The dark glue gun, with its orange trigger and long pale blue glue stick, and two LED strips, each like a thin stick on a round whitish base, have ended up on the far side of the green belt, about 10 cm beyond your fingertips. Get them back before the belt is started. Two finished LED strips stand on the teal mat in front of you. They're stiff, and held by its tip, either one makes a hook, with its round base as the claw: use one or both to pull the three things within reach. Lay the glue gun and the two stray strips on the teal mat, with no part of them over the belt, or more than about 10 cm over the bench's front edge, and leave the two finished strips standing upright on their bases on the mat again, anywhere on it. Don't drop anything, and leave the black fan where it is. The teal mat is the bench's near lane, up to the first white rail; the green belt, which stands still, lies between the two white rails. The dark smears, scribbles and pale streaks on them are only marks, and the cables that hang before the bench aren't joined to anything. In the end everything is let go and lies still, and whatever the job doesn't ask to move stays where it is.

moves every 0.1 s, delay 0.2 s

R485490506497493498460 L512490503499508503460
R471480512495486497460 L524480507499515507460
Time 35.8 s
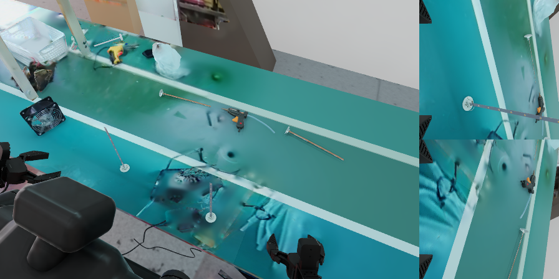C553 R563723318502559581600500498106e501704213 L352724387561558554566500425106e330706277

R464475515494482496460 L530475509500518508460
R464477515493482496469 L531476508499518508466
R464477515493483496485 L530476508499518508483
R464475515493483496493 L531476508500519508492
R464475515494482495500 L530477508499519507500
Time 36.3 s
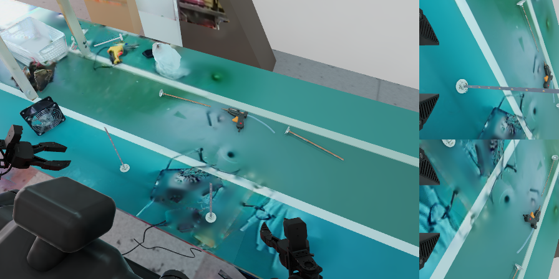C553 R547713325485567572597496525059e514697214 L365714390566567535542505410059e318700291

R464475515494482495500 L529477509499518507500
R464476515493483496500 L528477510499517508500e479463554
R465474515494482495500 L528476509499518508500e483456554
R466474515494482495500 L527477509499518508500
R466475515494483495500 L527477509499518508500
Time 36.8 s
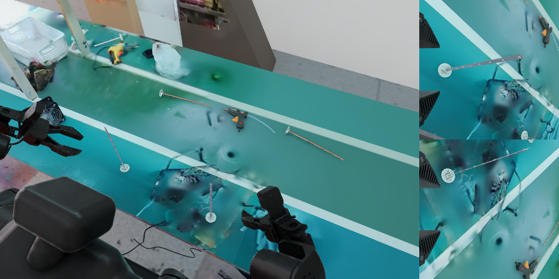C553 R529700332469577556584494554057e534682224 L380701394564576511509507401057e308683318

R467474515494483495500 L527477510499518508500
R468473515494483495500 L527477511499517508500
R470472516494484495500 L525478511499517509500
R470472516495484495500 L523478512500517509500
R469473514495484495500e507471552 L518482512500513509500
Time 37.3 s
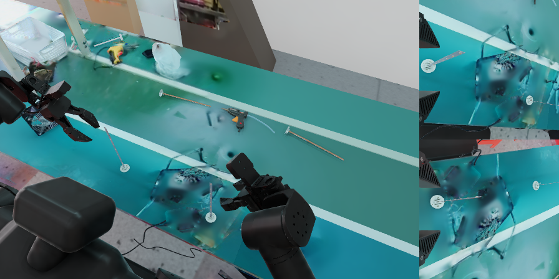C553 R511689338460585535563498577057e548663243 L397688397553584488474503404057e309651342

R471475514496485495500e503474550 L516488509499511508500
R484484510498492497500 L509495505499507504500
R495494504 L503500503
hold
hold
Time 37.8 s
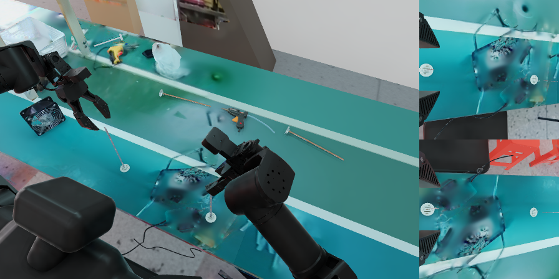C553 R501681343459588523549500587057e551653260 L403682401542588480458500409057e320623351

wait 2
L503513500e500504502
L507539497e501510506
L507547493e501512506
L502528493e500507503
L500507497
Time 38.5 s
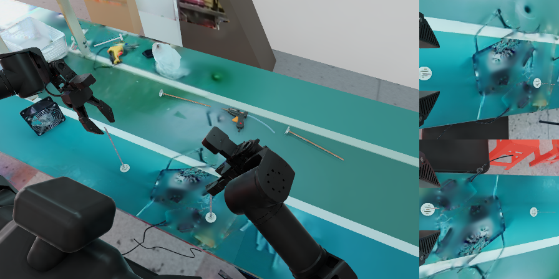C553 R501681343459588523549500587057e551653260 L405694400543588481458501409057e320624352

hold
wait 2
R498509502e499505500
R494530505e498515499
R489546505e496523497
R488540501e496520496
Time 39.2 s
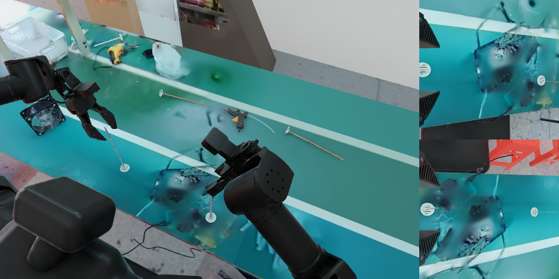C553 R500686344460588524549499587057e551655260 L405696400542588480458500409057e320626353

R493519499e498510498
R499504500
hold
hold
R501499501
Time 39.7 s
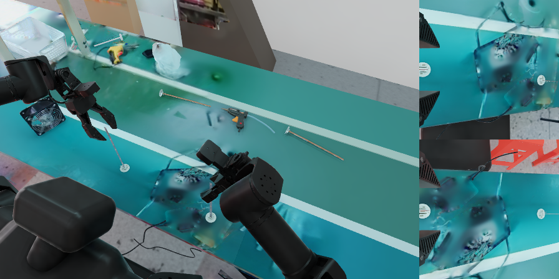C553 R497696344459588522549501587057e550661259 L405696400542588480458500409057e320626353

R501499501
hold
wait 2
R500500500500500500460 L500500500500500500460
R500500500500500500460 L500500500500500500460
R500500500500500500460 L500500500500500500460
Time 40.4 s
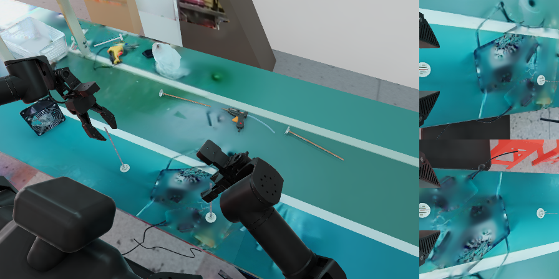C553 R497696344459588523549500587048e550661259 L405696400542588480458500409049e320626353

R500500500500500500471 L500500500500500500470
R500500500500500500483 L500500500500500500482
R500500500500500500495 L500500500500500500494
hold
hold
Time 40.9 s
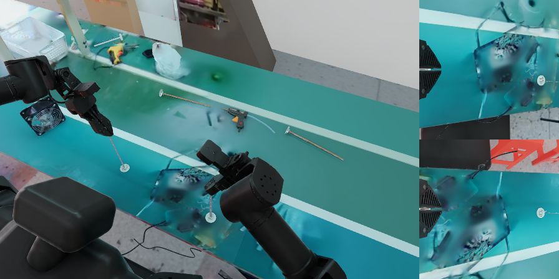C553 R497696345459588523549500587002e550661259 L405695400542588480458500409002e320626353

hold
R503490505501501501499 L503490505500498498499
R505480511503503502499 L505480510499496496499
R509476520506509506499 L509477520499491492499
R511479525509513509499 L512480526499487488499
R512481526510514510499 L512483527499485487499
R511482525509514510499 L512483527498485488499
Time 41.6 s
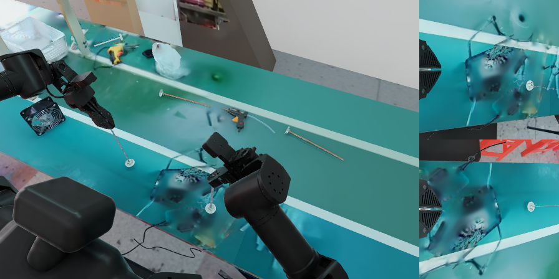C553 R501688352456583535558497581002e549663260 L409687406555582484468503405002e320626353

R512482526509514510499e493518505 L512482527498485487499
R511481526510514510499e492519506 L511483527499485487499
R513481525510515510499 L511484526498486487499
R511481525509514510499 L512482526498486487499
R511481525509514510499 L512483527499485488499
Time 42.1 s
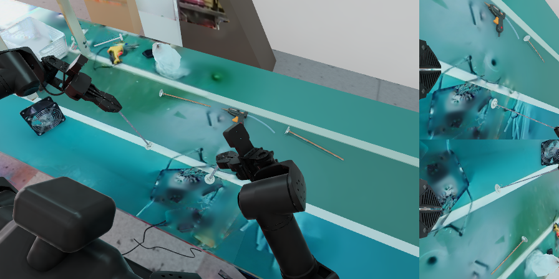C553 R507678365457567560578495562002e545673263 L417677419575566500496504400002e318630353

R511480526510514510499 L511483527498486488499
R509485520508510508499 L509487520498489490499
R507489514505507506499 L506491516499492493499
R503495507503504504499 L503496507500496496499
R500498502 L501500503
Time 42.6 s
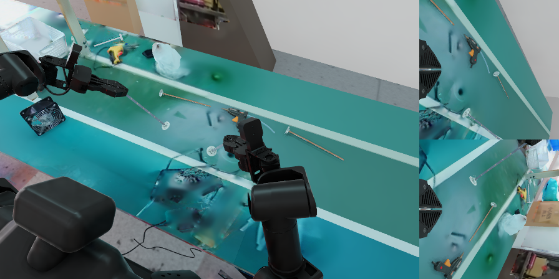C553 R513670377463551578590499543002e539683270 L422669431585550516519500402002e318632353

hold
hold
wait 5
R501500502e500499501
R501500510501501501499e499500503
R501499520503502502499e497502506
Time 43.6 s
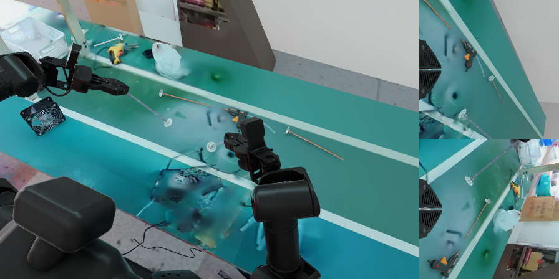C553 R513669377463550579591500542002e537685271 L422669432585550517520500402002e317633353

R501501529504503503499e495503508
R502503538505504503499e494504510
R503505544505505504499e492505513
R504509549505507505499e490506514
R505513553506509505499e489506515
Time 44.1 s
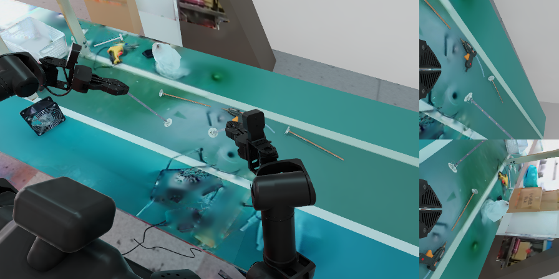C553 R515669394467541585593501535002e535686275 L422669432585550517520500402002e317633353

R505518554506510505499e487507515
R505524554505511504499e486507517
R506529552504512503499e485506518
R505533548504512503499e485506517
R505536543504513502499e484505516
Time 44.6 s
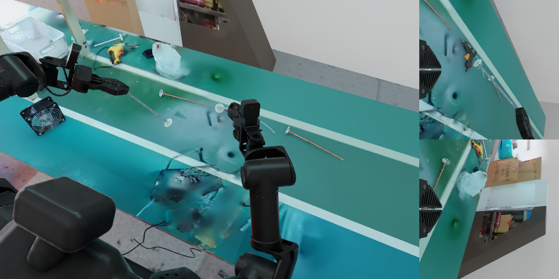C553 R520676422484528595599505515002e528689283 L422669432585550517520500402002e317633353

R505538537503514500499e483505516
R504538531503514499499e483504516
R502536525503513498499e484504515
R501535518503512497499e484503513
R501530513504511497499e485503512
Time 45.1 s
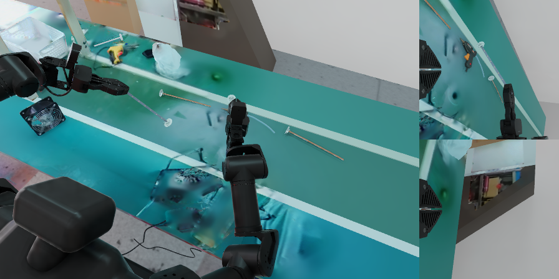C553 R525693440510519598599505489002e520692291 L422669432585550517520500402002e317633353

R500526508503510497499e486502511
R499521505503509497499e487502510
R498515502503508496499e489501508
R499512500502506497499e491501506
R498508500502503498499e494501504
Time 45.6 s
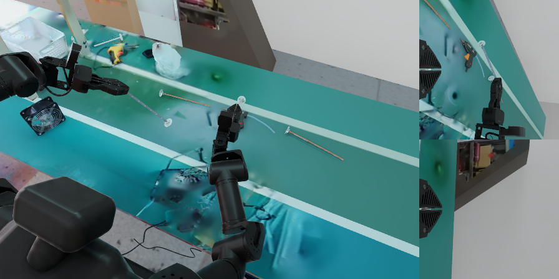C553 R526704443530511595595501469002e513693296 L422669432585550517520500402002e317633353

R499504500502502498499e497500503
R499503500e499500502
hold
hold
hold
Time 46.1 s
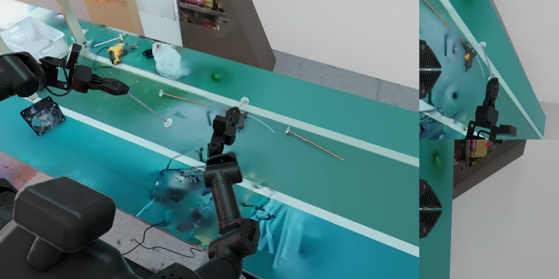C553 R526706443533509594594500467002e511694297 L422669432585550517520500402002e317633353

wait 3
R500510501
R500520503
R500528502499499500499
R500529502
R499521498
R496513494
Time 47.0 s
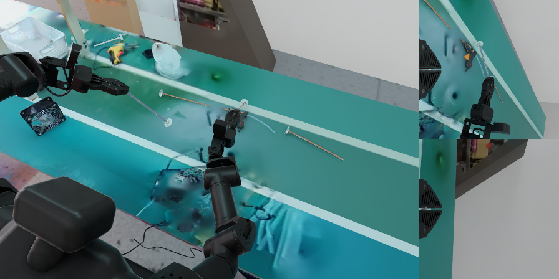C553 R527714445533508594595500467002e509694298 L422669432585550517520500402002e317633353

R494506486e512504487
R493503480e518505481
R490502478
R489503478
R490504478
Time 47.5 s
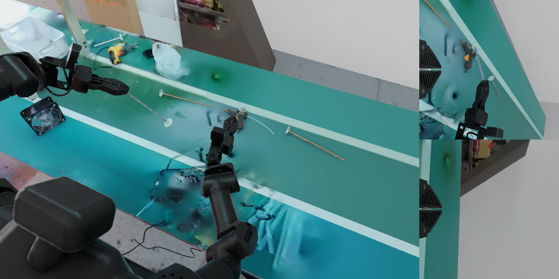C553 R523717438533508594594500467003e511697293 L422669432585550517520500402002e317633353

R490504478
R489504478498499501499
R489503477
R489497476495499502499
R487491476491500503499
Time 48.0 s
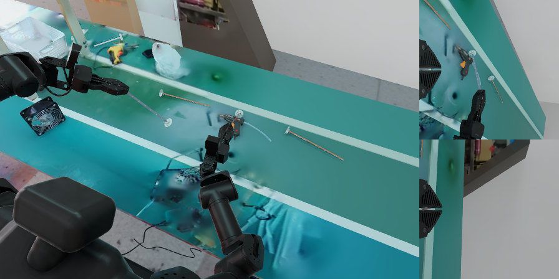C553 R518716427532509594595500468003e517698284 L422669432585550517520500402002e317633353

R487485477490500503499
R487483478490499503499
R489482480490499503499
R490481481490499503499
R490482482491500503499
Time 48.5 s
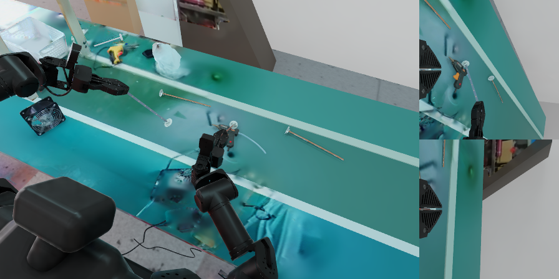C553 R512712415531529591595500468003e525695279 L422669432585550517520500402002e317633353

R491483483491500503499
R491485486491499503499
R493486488491500503499
R496488492494500502499
R496489496496499502499
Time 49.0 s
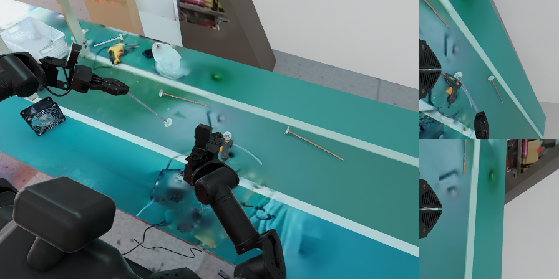C553 R507706406529547583594500467003e528690282 L422669432585550517520500402002e317633353

R501483506498500501499
R505474517501500499499
R505468513504500498499
R502467505506500499499
R501471501505500499499
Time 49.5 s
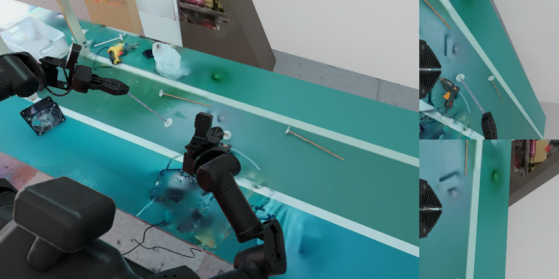C553 R507694410528547583595500468003e529686287 L422669432585550517520500402002e317633353

R502473500505500498499
R502484500503500499499
R502495499
R502499499
R502499499
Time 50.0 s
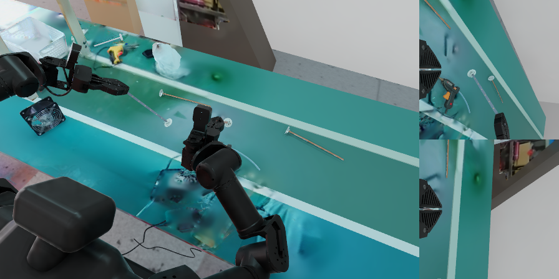C553 R507686410528542586595500468003e530684288 L422669432585550517520500402002e317633353

R502499499
R502499500
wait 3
R505503501e501500499
R519510505501503502499e504500494
R539518510502505504499e508500488
R558526512502507505499e511499482
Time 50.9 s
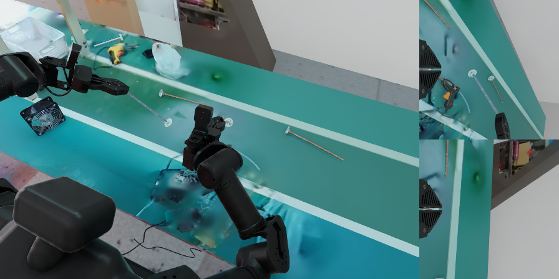C553 R510686411529542586594502467003e531683286 L422669432585550517520500402002e317633353

R576529509504508504499e513498477
R589527504506508501499e515497473
R598525496507508498499e515496472
R599519489507507495499e514494472
R594514481506505492499e513493473
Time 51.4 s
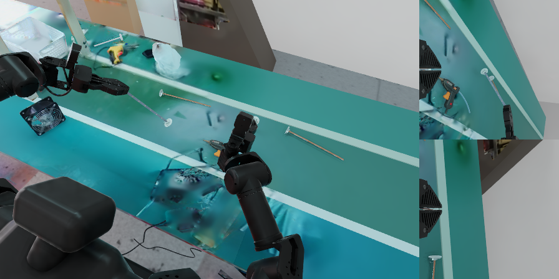C553 R554697415539531587589510456003e538682274 L422669432585550517520500402002e317633353

R583507476506502491499e511493475
R568504475504501491499e509494478
R550503478502501492499e506495484
R528500486501500494499e504496491
R510502494e501499496
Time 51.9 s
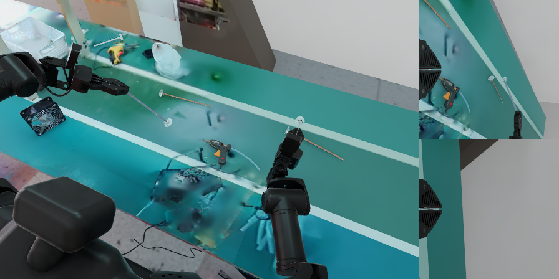C553 R587698406544518588589502455003e542679265 L422669432585550517520500402002e317633353

R500503499
R498502501
hold
R498501501
hold
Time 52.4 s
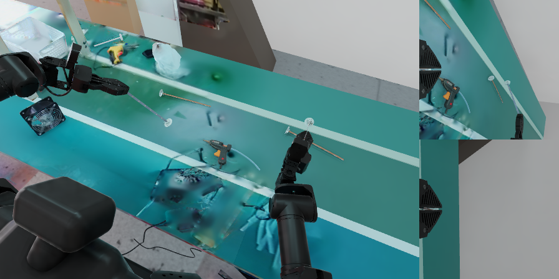C553 R590699404545517588589500455003e543678263 L422669432585550517520500402002e318633353

hold
L501501503e501500501
L504504511502498500499e504500504
L508507522505494499499e507500507
L512511530507492498499e510502510
L515516536508490497499e514505514
L518519541508488496499e517508517
L519522542508486495499e520512518
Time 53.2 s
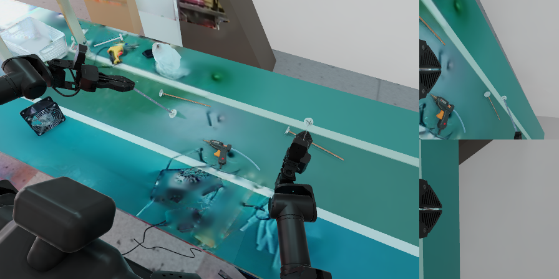C553 R590699404545517588589500455003e543678263 L427672444584544532531510406002e323634358

L519524541509485493499e522516519
L516528538508484491499e523521519
L512532534506483491499e524526517
L507534529504482490499e523530515
L502535524502482489499e522532512
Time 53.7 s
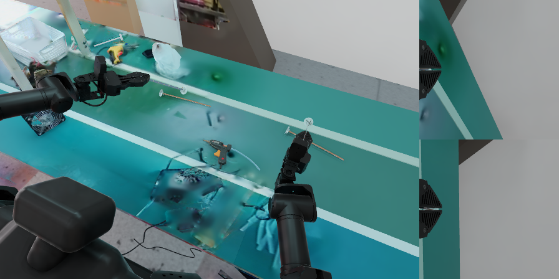C553 R590699404545517588589500455003e543678263 L437684468573523565563517424002e334644367

L495538518501482490499e520534508
L489538512500482490499e517533505
L487536507499484491499e515530502
L486533503498487493499e512526500
L487525501498490495499e508519499
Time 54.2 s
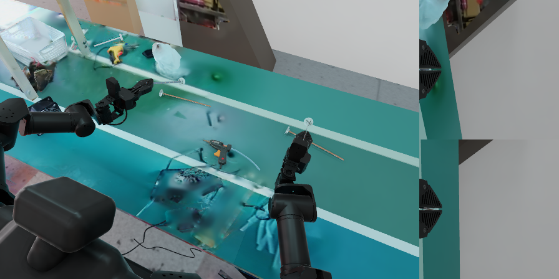C553 R590699404545517588589500455003e543678263 L434699475553510584584506446002e343657371

L492515501499494497499e505512499
L497506501e503505500
L498500501
hold
hold
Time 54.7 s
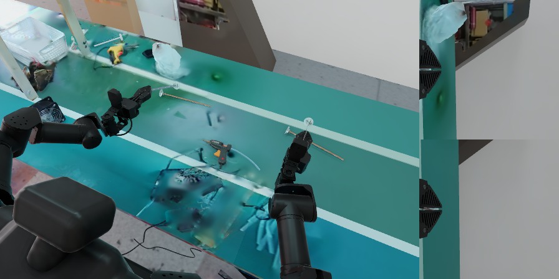C553 R590699404545517588589500455003e543679263 L430706476545509589589500454002e346664371

hold
R500506500 L499503501
R500512500 L499507500
R500517499 L500510499
R500518499 L500511499
R500518499 L500511500
